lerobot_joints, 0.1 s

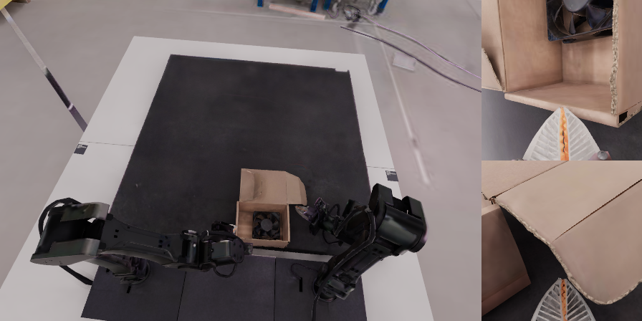R joints -18 104 13 25 -66 -59, 249 -219 39, 51 78 -36, 82 -57 -7, 0. L joints -82 80 29 -5 -39 30, 145 4 95, 67 -36 -65, -68 3 -73, 0. Camera -99 -18 885, 53 2 -85, 8 -100 3
{"right_j1.pos": -18.0, "right_j2.pos": 104.0, "right_j3.pos": 13.3, "right_j4.pos": 25.2, "right_j5.pos": -66.0, "right_j6.pos": -59.4, "right_grip.pos": 0, "left_j1.pos": -81.8, "left_j2.pos": 79.9, "left_j3.pos": 29.4, "left_j4.pos": -4.7, "left_j5.pos": -39.4, "left_j6.pos": 30.2, "left_grip.pos": 0}

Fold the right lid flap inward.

{"right_j1.pos": -15.9, "right_j2.pos": 96.6, "right_j3.pos": 15.2, "right_j4.pos": 20.5, "right_j5.pos": -63.9, "right_j6.pos": -55.2, "right_grip.pos": 0, "left_j1.pos": -81.7, "left_j2.pos": 80.3, "left_j3.pos": 28.8, "left_j4.pos": -5.2, "left_j5.pos": -37.7, "left_j6.pos": 30.5, "left_grip.pos": 0}
